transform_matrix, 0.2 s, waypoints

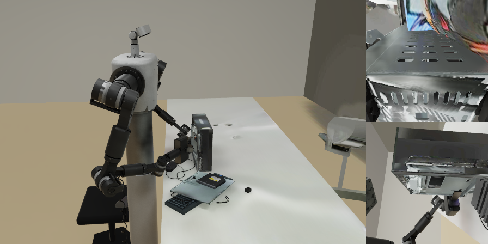R 291 69 236, 45 89 -5, 3 -7 -100, 79. L 310 301 122, 47 -87 12, 88 47 -1, 52. Camera 425 -1715 1031, -9 93 -34, 99 10 0
right matrix: 0.891 0.027 0.453 0.291 -0.451 -0.067 0.890 0.069 0.055 -0.997 -0.048 0.236; gripper: 0.079
left matrix: 0.047 0.881 0.471 0.310 -0.110 0.473 -0.874 0.301 -0.993 -0.011 0.119 0.122; gripper: 0.052

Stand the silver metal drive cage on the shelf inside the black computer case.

right matrix: 0.891 0.027 0.453 0.291 -0.450 -0.067 0.890 0.069 0.055 -0.997 -0.047 0.236; gripper: 0.080
left matrix: 0.047 0.881 0.471 0.310 -0.110 0.473 -0.874 0.301 -0.993 -0.010 0.119 0.122; gripper: 0.016
